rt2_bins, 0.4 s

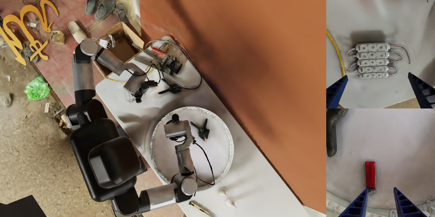R 345 -34 107, 7 -12 -99, -86 -51 0, 40. L 224 293 98, -5 2 -100, -22 -97 -1, 96. Camera 269 1 1474, 4 9 -99, 91 -41 0

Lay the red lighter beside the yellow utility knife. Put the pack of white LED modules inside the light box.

0 133 152 104 129 128 126 156 122 138 111 128 128 127 18
